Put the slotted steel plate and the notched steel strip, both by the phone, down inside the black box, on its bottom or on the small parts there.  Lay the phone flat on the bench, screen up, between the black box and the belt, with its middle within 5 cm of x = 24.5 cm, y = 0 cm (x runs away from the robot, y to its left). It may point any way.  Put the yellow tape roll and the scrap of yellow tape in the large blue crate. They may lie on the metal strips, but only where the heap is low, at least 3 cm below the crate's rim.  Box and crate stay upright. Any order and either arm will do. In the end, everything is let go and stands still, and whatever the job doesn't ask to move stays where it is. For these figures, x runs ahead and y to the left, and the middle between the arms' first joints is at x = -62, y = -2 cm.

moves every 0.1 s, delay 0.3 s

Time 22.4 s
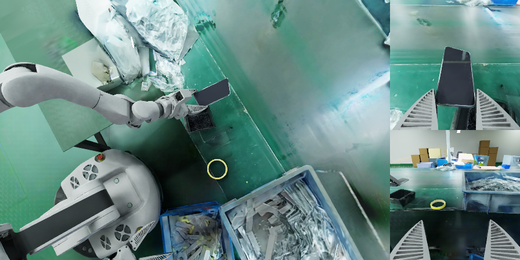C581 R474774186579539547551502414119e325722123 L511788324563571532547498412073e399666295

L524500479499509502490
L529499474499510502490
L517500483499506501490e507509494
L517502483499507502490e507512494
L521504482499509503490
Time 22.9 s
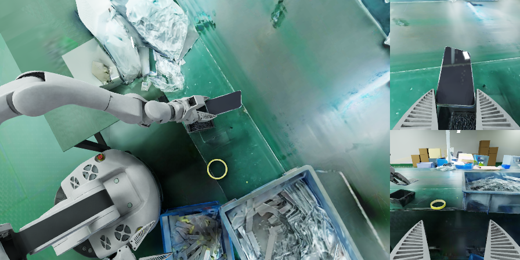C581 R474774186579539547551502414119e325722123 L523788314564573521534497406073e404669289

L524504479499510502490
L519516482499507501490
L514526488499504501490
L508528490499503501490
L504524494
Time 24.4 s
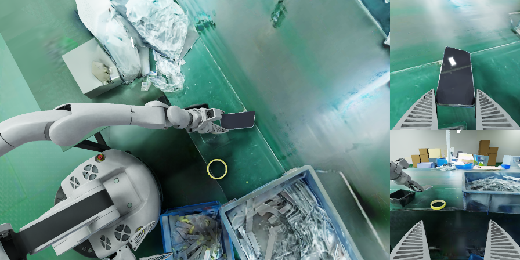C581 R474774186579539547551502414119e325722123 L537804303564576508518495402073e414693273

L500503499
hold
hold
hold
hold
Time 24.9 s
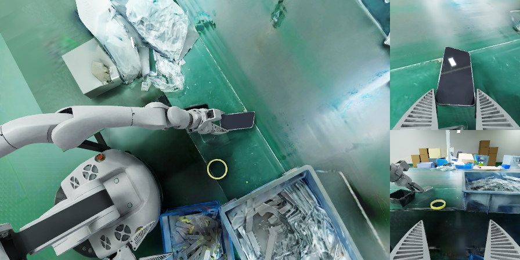C581 R474774186579539547551502414119e325722123 L537806303564576508518495402073e414696271

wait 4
L501499501501500500514
L501499501501500500511
L501499500500500500510
hold
L498502499
L498503498
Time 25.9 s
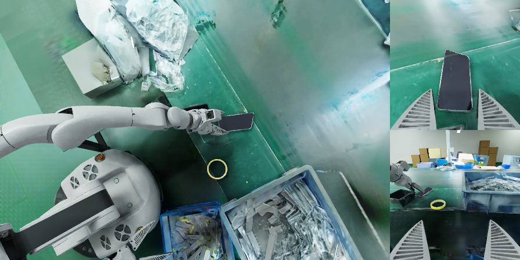C581 R474774186579539547551502414119e325722123 L537806303564576508518496402081e414696271

L499502500
L499489500
L497480498
L493460501
L487451501
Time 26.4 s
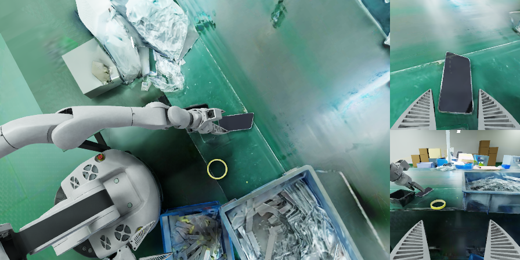C581 R474774186579539547551502414119e325722123 L537806302564576508517496402082e413694272

L479461509499495501500
L473478517498492503500e480469530
L478491513498494502500e485485523
L474500518498492504491
L471501518497490505491
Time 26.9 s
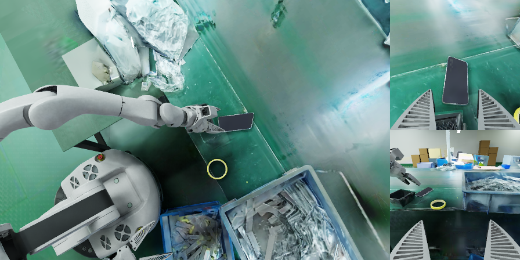C581 R474774186579539547551502414119e325722123 L530790303563577510521495402082e409675283

L468500520496490505500
L480500512498494503500e489496515
L480500512498494503494e489497514
L470505516496491505494
L465504520496489506500
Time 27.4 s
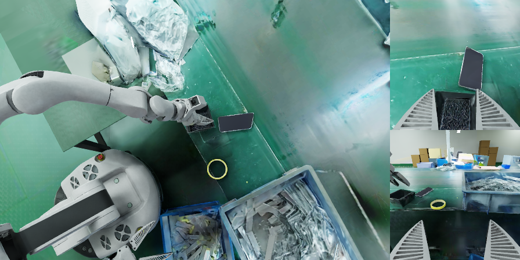C581 R474774186579539547551502414119e325722123 L517789311556582514535493407073e402668292

L480501512498494504500
L479501511498494504494
L471502516497491505494e485498515
L467502520497490505500e482499518
L477505511497494503500
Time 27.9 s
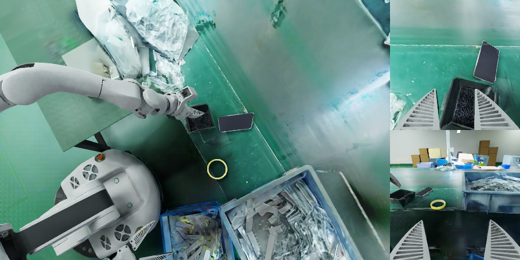C581 R474774186579539547551502414119e325722123 L506790318548586517547491412065e397666298

L477504510497494504494
L471502514497491505494
L467501519497490505500
L480501511498494503500e488505512
L480501512498494503493e487507512
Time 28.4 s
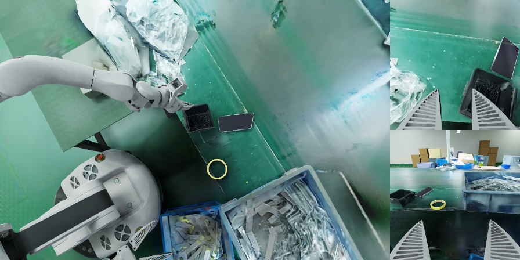C581 R474774186579539547551502414119e325722123 L493791326540590520560491420056e391665304

L468507515496491506493
L464506517495490506500
L479502511498494503500
L479501512498494504494
L472501514496491505494e488506509
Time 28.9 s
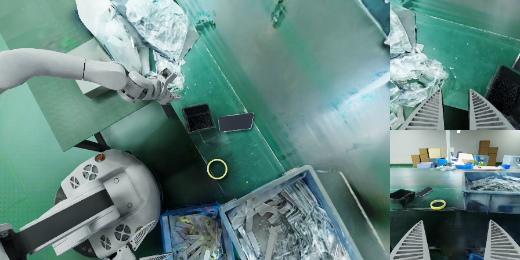C581 R474774186579539547551502414119e325722123 L480791333530593520571492430048e385666309

L467501520497490505500e484507511
L476506511497494504500
L477505510497494504494
L471503514497491505494
L466503518496489506500
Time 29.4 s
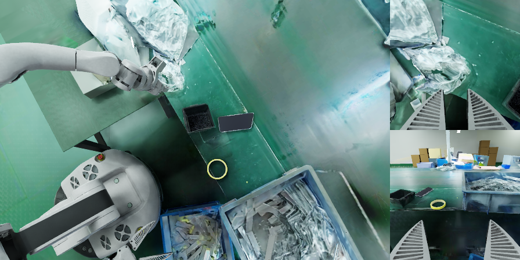C581 R474774186579539547551502414119e325722123 L468791341521596520581494441042e379667313

L480501511497494503500
L480504511498493503495
L472508513496489505495
L478506512497491504500
L484516507497492503500
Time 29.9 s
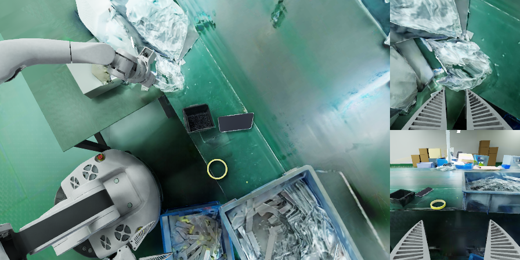C581 R474774186579539547551502414119e325722123 L456792348512598517588497453034e376668315

L486524502497491502500
L484526503497491502500
L487521502497492502500
L490514501498495501500
L492514499499498501500
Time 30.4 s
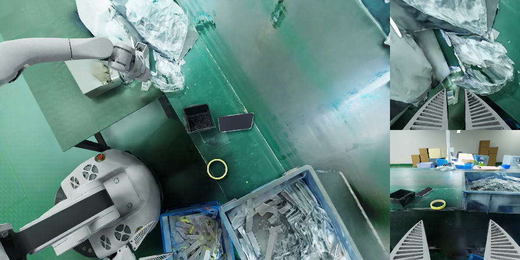C581 R474774186579539547551502414119e325722123 L448798352506599514595499468031e376672316

L496512499499499501500
L497512499
L498510497499499501500
L498509497
L499508498e498509502
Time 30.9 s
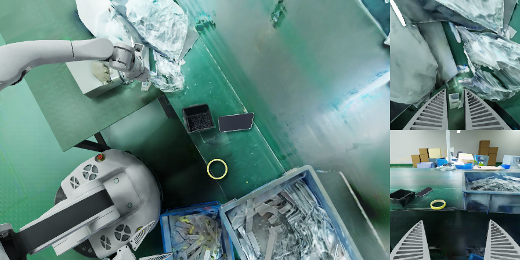C581 R474774186579539547551502414119e325722123 L445804353504599513597499474031e375677317

L500508498e497509502
L492512499499499501500
L494508499
L498504499
L500502498
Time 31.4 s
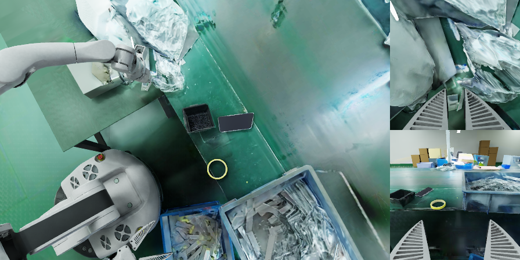C581 R474774186579539547551502414119e325722123 L446808353504599512597499475031e376680317

L500501498
L500501498
L499501498
L499501499
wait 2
L499503499
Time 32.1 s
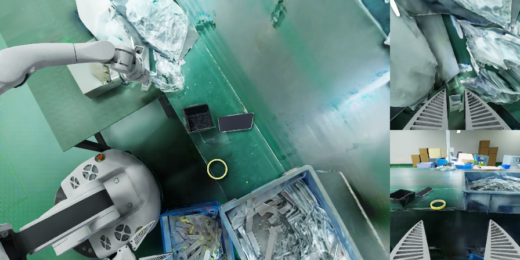C581 R474774186579539547551502414119e325722123 L445809353504599512597499475031e376681317

L499506499
L499507500500499501500
L499505500
L499505498
L499506498
L499507498
L500505498e498507501
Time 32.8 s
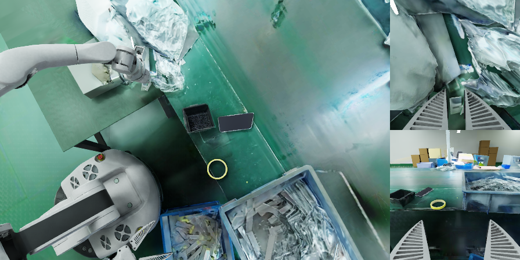C581 R474774186579539547551502414119e325722123 L444811354503599512597500476031e376682317

L499504497e496506502
L495507495
L496506495
L497503493
L500500500
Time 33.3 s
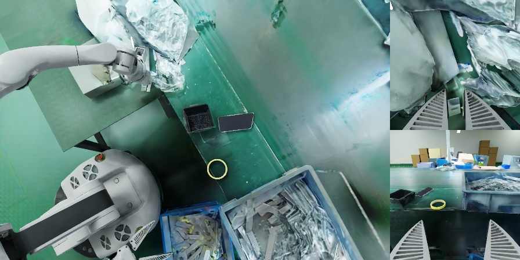C581 R474774186579539547551502414119e325722123 L445812353503599512597500476031e376684317

L500500500500500500500
L500501498
L499501498
hold
hold
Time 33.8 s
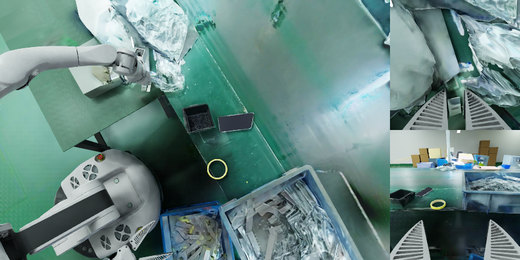C581 R474774186579539547551502414119e325722123 L445813352503599512597500477031e376684318

hold
L499500497
L498500495
L498499495
L497499496
L497499496
L497499497
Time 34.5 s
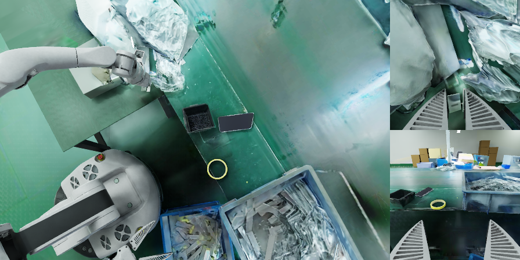C581 R474774186579539547551502414119e325722123 L445813351504599512597499477031e375684318

L498499499500500500469
L498499500500500500469
L499500501500500501480
L500500501500500501480
L500500499500500500480
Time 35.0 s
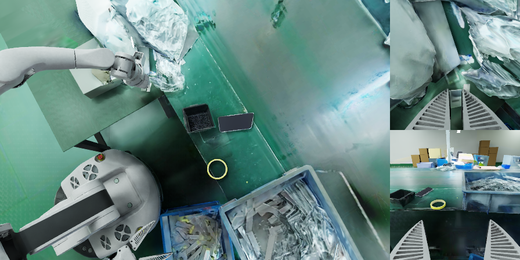C581 R474774186579539547551502414119e325722123 L444813349504599512597499477021e373684319

L499501497
L499500499
L499500500
hold
hold
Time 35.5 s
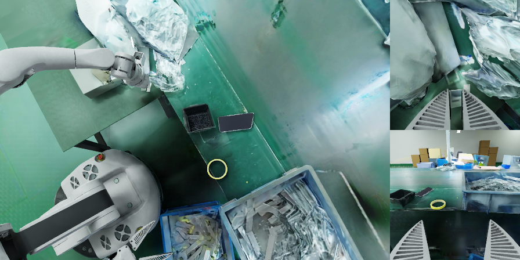C581 R474774186579539547551502414119e325722123 L444813349504599512597499477021e373683319

hold
L501487500
L502474500
L511473499501507499490
L519477499502514498490
L525482497502517497490
L528483497502519496490
L529484495502520497490
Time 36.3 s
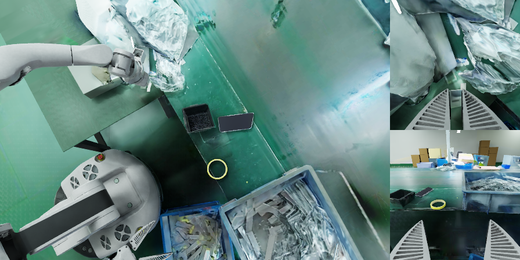C581 R474774186579539547551502414119e325722123 L446805349505599513596499471021e372679319

L529484495503519497490
L530485492503519497490
L530486489502519497490
L530487483502519497490
L530488478502519497490
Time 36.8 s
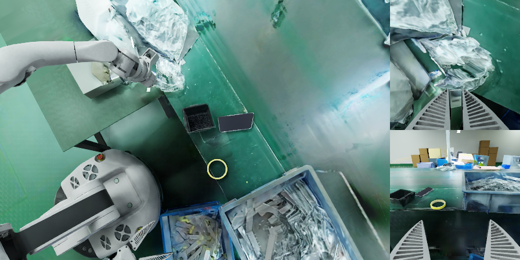C581 R474774186579539547551502414119e325722123 L460798348515598515580497441021e377676316

L519492484501512498490
L516495482501509499490
L520496476502512498490
L523495469501513498490
L521496469501512498490
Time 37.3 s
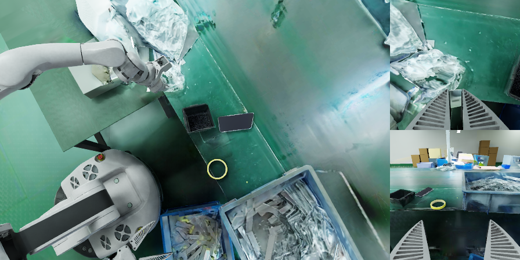C581 R474774186579539547551502414119e325722123 L472793342524596513561496421021e383673312

L522496468502513498490
L522497467501513498490
L515497477500508499490
L514498477501508499490
L519497473502511498490
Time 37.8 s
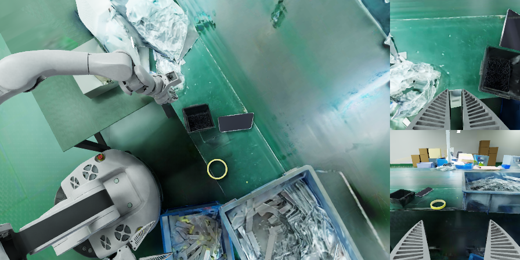C581 R474774186579539547551502414119e325722123 L483791328530595510542497409021e387672309

L522497466501512498490e510505493
L515497476501508499490e507505495
L510507477501510500490
L517507473502515499490
L513506476501511499490
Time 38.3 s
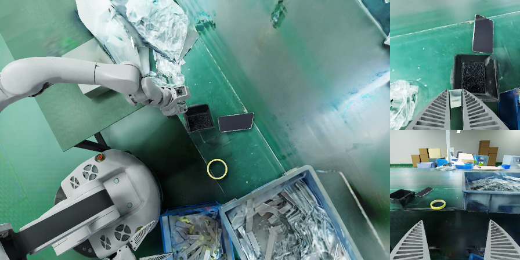C581 R474774186579539547551502414119e325722123 L493788316535593507526498403021e391672306

L510517485500504500490
L512527491
L512528490
L510523491
L507520494
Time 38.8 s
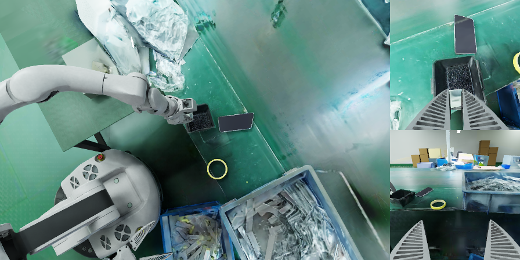C581 R474774186579539547551502414119e325722123 L500793307538593504511500401021e396675302

L504517497e506515494
L502514498e504513496
L498515497
L500511498
L501508498
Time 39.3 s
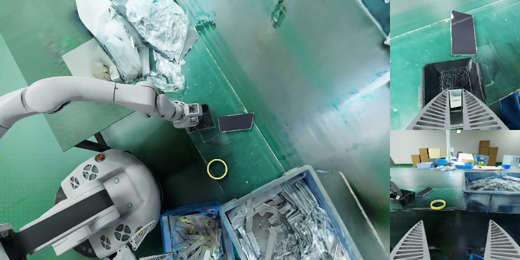C581 R474774186579539547551502414119e325722123 L505802305538592504511500401021e402681296

L501508498
L501508499
L501508499
L501506498
L500504498
